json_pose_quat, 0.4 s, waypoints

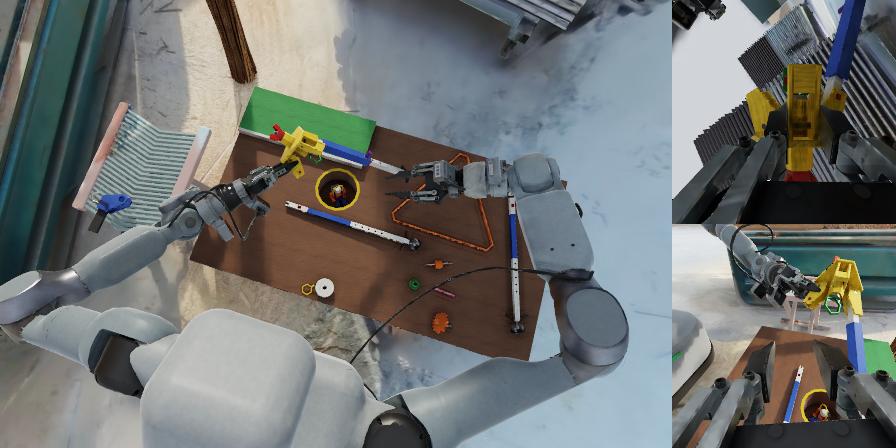R 474 -96 515, -25 91 -32, 96 28 6, 35. L 477 136 464, 71 -70 9, 47 37 -80, 22. Camera 115 -83 1541, 23 7 -97, 30 -95 0
{"right": {"position": [0.474, -0.096, 0.515], "rotation": [0.449, -0.473, -0.662, -0.369], "gripper": 0.035}, "left": {"position": [0.477, 0.136, 0.464], "rotation": [0.484, -0.052, 0.672, -0.558], "gripper": 0.022}}

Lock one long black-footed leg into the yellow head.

{"right": {"position": [0.471, -0.087, 0.476], "rotation": [0.417, -0.507, -0.670, -0.347], "gripper": 0.036}, "left": {"position": [0.488, 0.150, 0.463], "rotation": [0.469, -0.069, 0.691, -0.546], "gripper": 0.000}}
